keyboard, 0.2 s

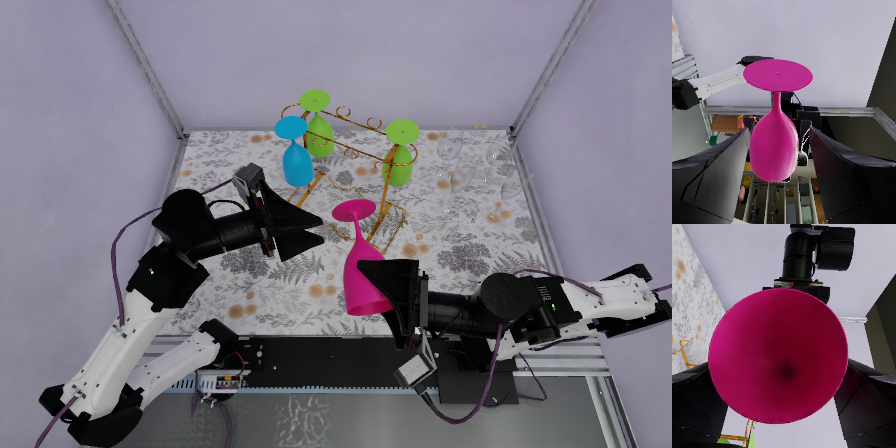R 40 521 203, -99 7 14, -7 -100 -1, 78. L -39 511 289, 94 2 33, 2 -100 2, 55. Camera 940, -1 86 50, 100 1 0

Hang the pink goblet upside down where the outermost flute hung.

R> d1 r5 w3 e1 j1 x16 L> x1
